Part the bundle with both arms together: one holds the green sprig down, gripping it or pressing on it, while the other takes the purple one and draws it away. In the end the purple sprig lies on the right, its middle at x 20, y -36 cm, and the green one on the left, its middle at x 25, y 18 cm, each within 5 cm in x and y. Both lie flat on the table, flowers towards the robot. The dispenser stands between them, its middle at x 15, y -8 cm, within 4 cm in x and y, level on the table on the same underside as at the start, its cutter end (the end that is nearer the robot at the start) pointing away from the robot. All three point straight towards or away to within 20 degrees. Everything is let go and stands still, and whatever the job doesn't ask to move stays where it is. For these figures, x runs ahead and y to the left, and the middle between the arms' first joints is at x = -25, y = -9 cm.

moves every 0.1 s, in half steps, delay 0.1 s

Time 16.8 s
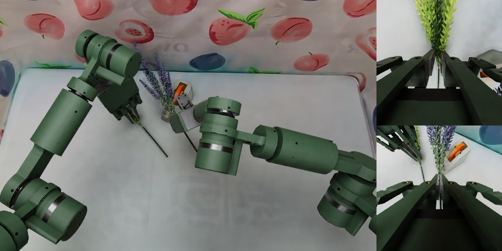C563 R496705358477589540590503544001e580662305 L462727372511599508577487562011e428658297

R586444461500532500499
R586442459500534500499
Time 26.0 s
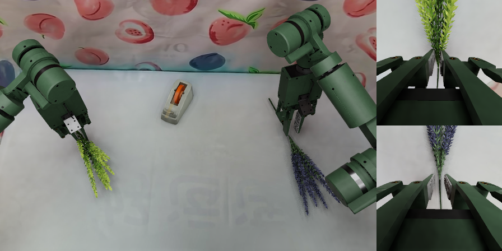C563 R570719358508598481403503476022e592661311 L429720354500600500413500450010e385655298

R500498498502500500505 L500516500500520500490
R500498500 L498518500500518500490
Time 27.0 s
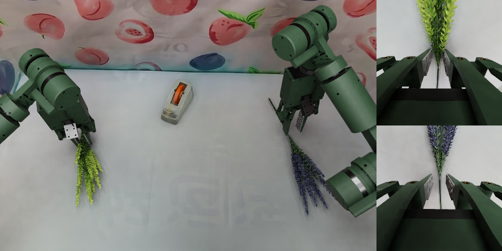C563 R570717357507599485403503475030e593663310 L429726354500600499403500475028e386657296

R501462494508500503524 L502434502502494500532
R501450492508500503519 L500410502502488500523
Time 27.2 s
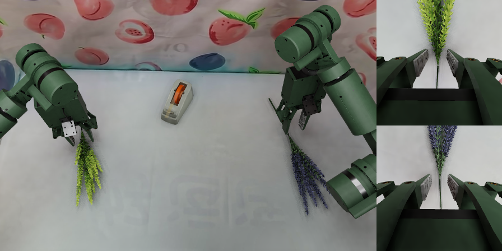C563 R570714357507599488403503475039e593664310 L429721354500600500404500474045e386655297

R499446492510500503530 L502402502500476500536
R499444492508500501520 L502402502500466500524e524466520
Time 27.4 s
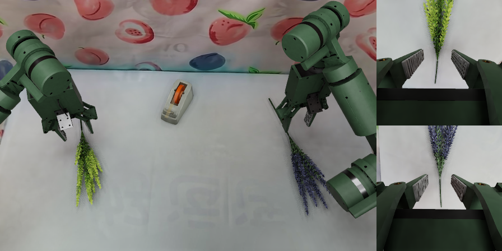C563 R570708356506599491403503475055e593664310 L429711354500600500406499467064e387651299

R500468496504500500513 L502444504502448498517e525494508
R498492502 L504486502502432498505
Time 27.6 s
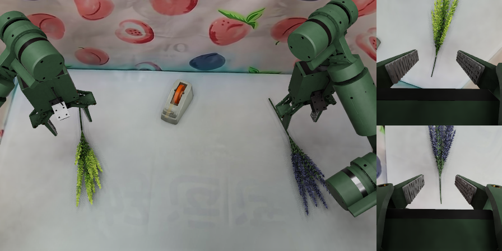C563 R570703355506600494403504475069e592663310 L429703354500600500412500452081e389649301

L502502498500420500500
L502502500500410500500
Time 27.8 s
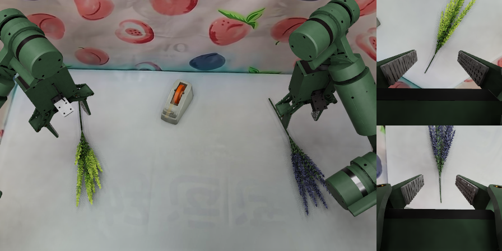C563 R570703355505600494403504475070e592663310 L429702354500600500430500429083e391650301

L504500500500408498500
L504500500500410498500
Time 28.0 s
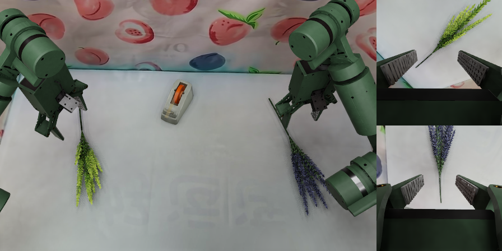C563 R570703355505600494403504475070e592663310 L429702354500600500459500409083e394653301

L502502500498410498500
L502502498498408498500
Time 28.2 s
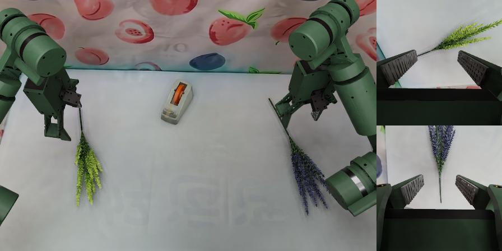C563 R570703355505600494403504475070e592663310 L429702354500600500493500400083e397655300

L502500498500408500500
L502500500500410500500
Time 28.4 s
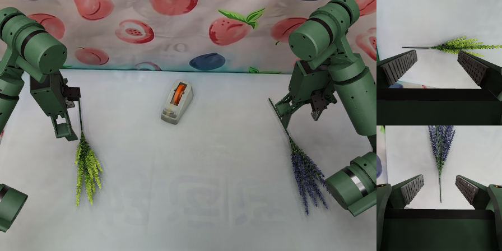C563 R570703355505600494403504475070e592663310 L429702354500600500529500404083e401656300

L504502500500418500500
L504502498500426500500
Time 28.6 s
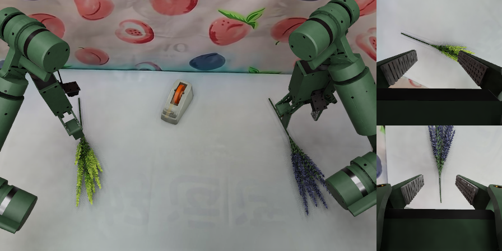C563 R570703355505600494403504475070e592663310 L429702354500600500559500419083e405658299

L502500498500460498500
L502500500500492498500
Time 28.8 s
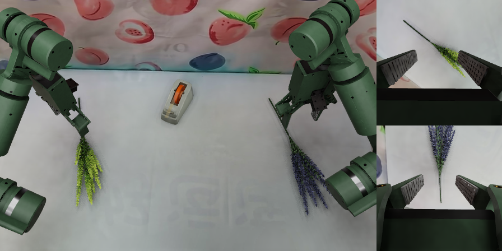C563 R570703355505600494403504475070e592663310 L429702354500600500576500435083e408659299

hold
hold
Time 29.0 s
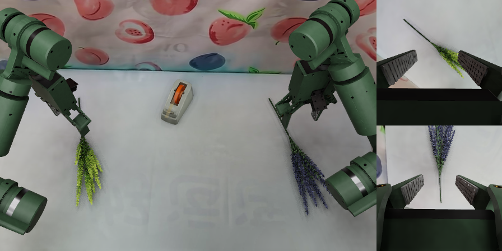C563 R570703355505600494403504475070e592663310 L429702354501600500577500437083e408659299

hold
L513506507e506500501
L552520529506492497500e524498500
L596532555513484493500e546498500
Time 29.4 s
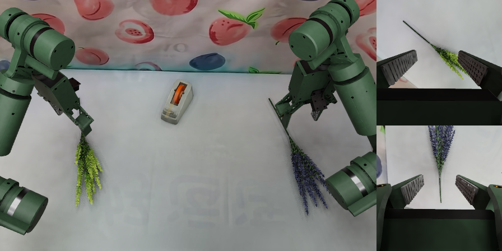C563 R570703355505600494403504475070e592663310 L432703356501600502578500438083e410659299

L631542568515482491500e566494500
L654544574519482490500e577490497
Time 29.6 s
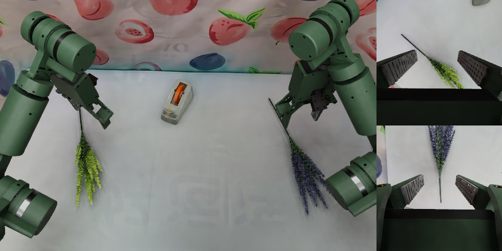C563 R570703355505600494403504475070e592663310 L444707363504600507583501444083e415659299

L664540571521482488500e581488493
L661532560521484488500e577486491
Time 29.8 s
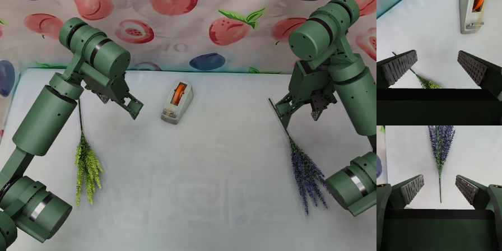C563 R570703355505600494403504475070e592663310 L462711372508598516587501450083e424657298

L646522547519488488500e567484488
L616512532515492489500e553488489
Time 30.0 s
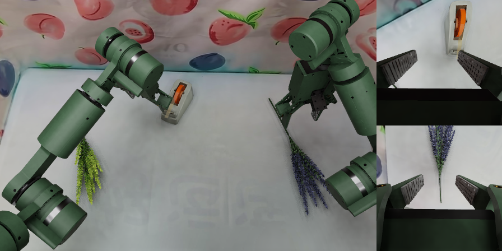C563 R570703355505600494403504475070e592663310 L478715378511596524589501455083e431656297

L571506516509496493500e531492493
L526502504e510498497
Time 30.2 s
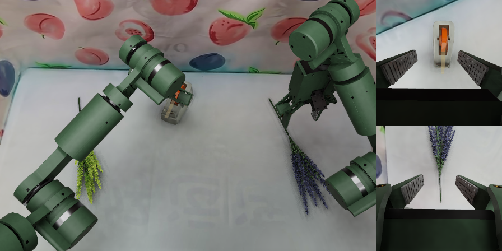C563 R570703355505600494403504475070e592663310 L489716381514595529591500458083e436654296

hold
hold
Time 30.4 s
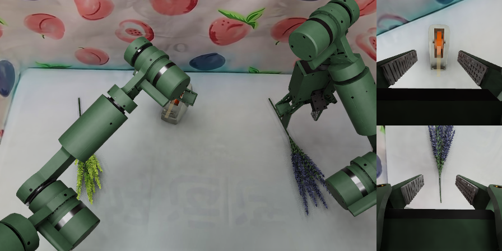C563 R570703355505600494403504475070e592663310 L491716382515594530591499458083e437654296

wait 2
L502510498
L506520499500500502500
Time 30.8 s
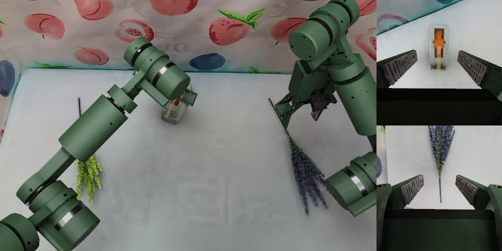C563 R570703355505600494403504475070e592663310 L491716381515594530591499458083e437654296

L506524503
L503522506
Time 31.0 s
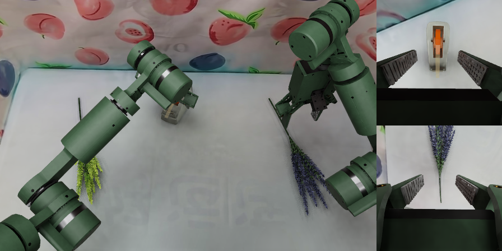C563 R570703355505600494403504475070e592663310 L492719381514594530591500458083e438654296

L502514504e489492509
L502514504e487490511
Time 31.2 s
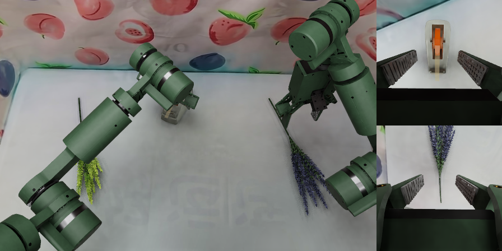C563 R570703355505600494403504475070e592663310 L492721382514594530591500458083e438654296

L499518508
L501516506
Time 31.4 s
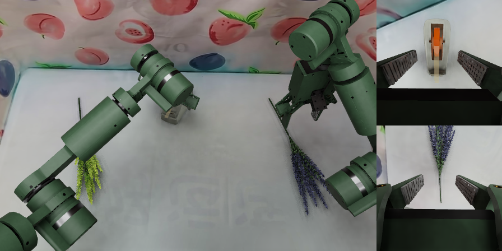C563 R570703355505600494403504475070e592663310 L492722383514594530591500458083e437653297

L502514504
L502514504
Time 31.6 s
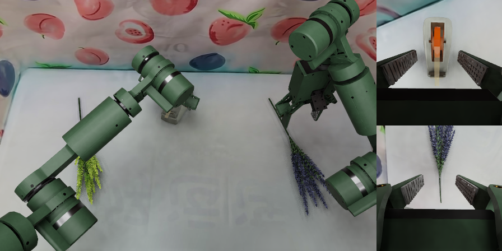C563 R570703355505600494403504475070e592663310 L493724383514594530591500458083e437653297

L502512504
L500508504500502502484e491490509
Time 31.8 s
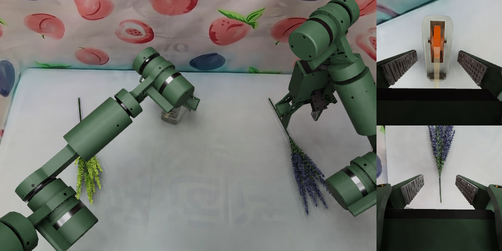C563 R570703355505600494403504475070e592663310 L493726384514594530591500458083e437652297

L500506502500502500484e489490509
L498502504500500500460
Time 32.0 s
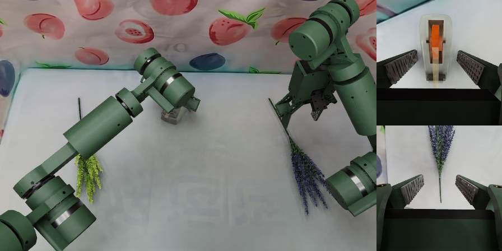C563 R570703355505600494403504475070e592663310 L493726384514594530590500457073e437651298

L500502500500498500460
L500498500500500500460
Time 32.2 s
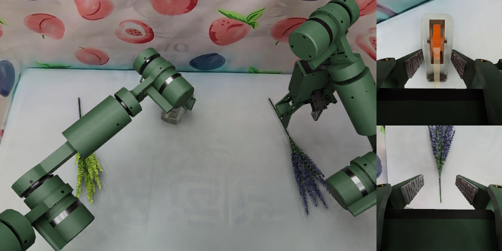C563 R570703355505600494403504475070e592663310 L493727384514595530590500457057e436651298

L500500500500500500460
L500500502500500500460
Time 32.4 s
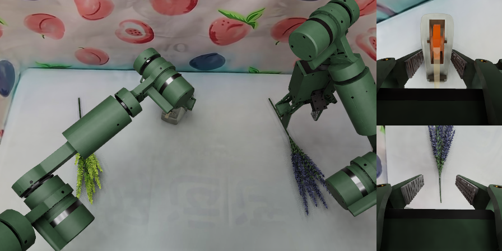C563 R570703355505600494403504475070e592663310 L493727384514595529590500457057e436651298

L500494500
L500486500
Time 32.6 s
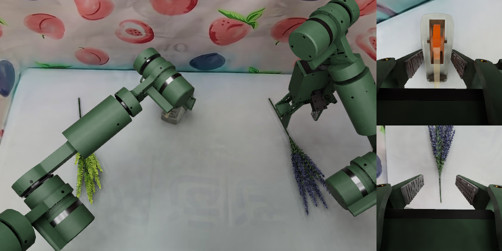C563 R570703355505600494403504475070e592663310 L493727384514595529590500457057e436651298

L500474502
L500466502
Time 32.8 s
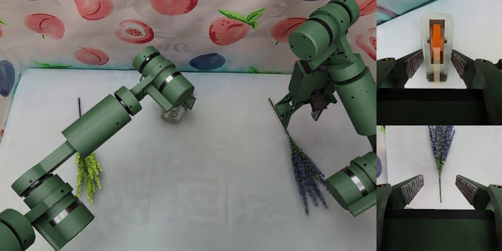C563 R570703355505600494403504475070e592663310 L493725384514595529590500457057e436650298

L502478502
L502494500
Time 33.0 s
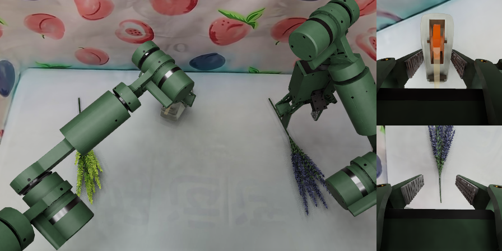C563 R570703355505600494403504475070e592663310 L493722384514595529590500457057e436649299

hold
hold
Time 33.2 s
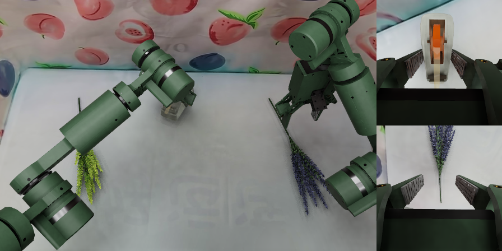C563 R570703355505600494403504475070e592663310 L493721384514595529590500457057e436649299

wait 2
L499498488500510500490
L502494478500520500490
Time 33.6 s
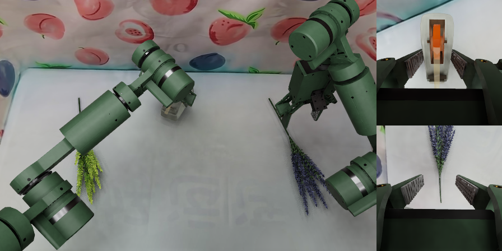C563 R570703355505600494403504475070e592663310 L493721383514595529590500456057e436650299

L502496474500522500490
L502498480500514500490
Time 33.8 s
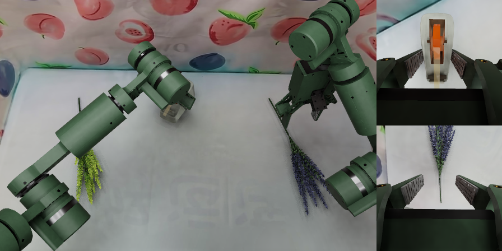C563 R570703355505600494403504475070e592663310 L493720381517595528586500449057e434652299

L500500480500516500490
L502500474500522502490
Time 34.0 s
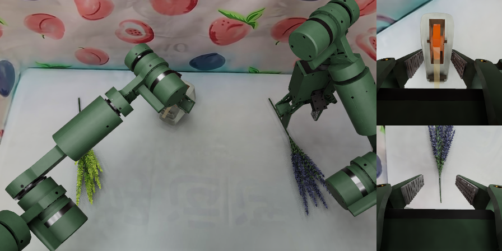C563 R570703355505600494403504475070e592663310 L493720379518595527583500444057e432654298

L502502472500522502490e474510502
L502502482500516500490e478504504
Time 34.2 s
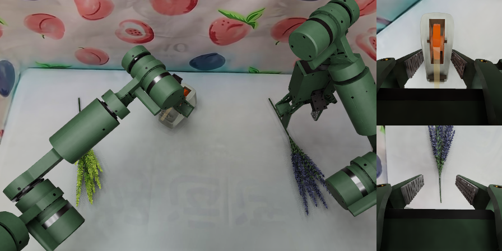C563 R570703355505600494403504475070e592663310 L494720376520595525578501437057e430656298

L497500484500516500490
L502500476498522500490
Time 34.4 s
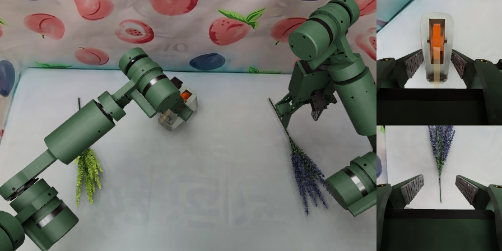C563 R570703355505600494403504475070e592663310 L494720374521595524574501433057e427656298

L502502472498524500490
L500500482500514500490
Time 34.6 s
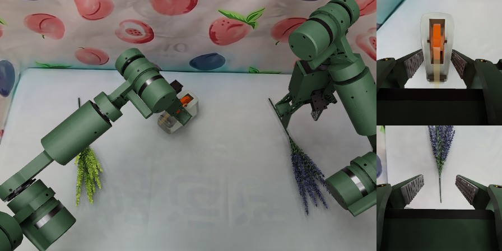C563 R570703355505600494403504475070e592663310 L494720371523595521568500426057e426657298

L500500482500514500490
L502500476500522500490
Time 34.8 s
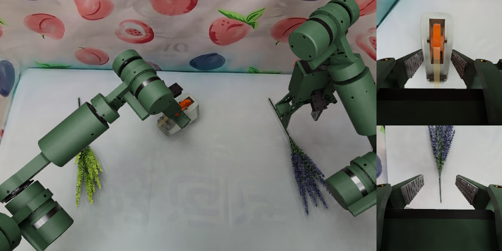C563 R570703355505600494403504475070e592663310 L494720369524595520564500423057e425658298

L502502472500524502490
L501502484500514502490
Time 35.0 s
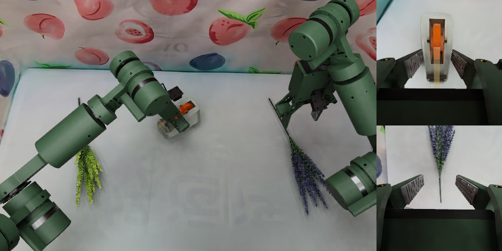C563 R570703355505600494403504475070e592663310 L494720366526595518557500418057e423659298

L501500484500516500490
L500500474500524500490
